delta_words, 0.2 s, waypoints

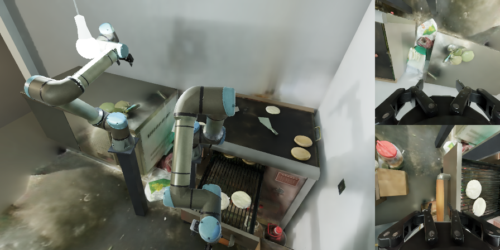R 119 992 413, 14 94 31, 38 -34 86, 42. L -440 553 1388, 8 88 47, -99 0 16, 87. Camera 1116, 0 62 78, 100 0 0

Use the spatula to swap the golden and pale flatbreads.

R right 25 up 2 away 6 ccw 4 tipleft 1 close 1
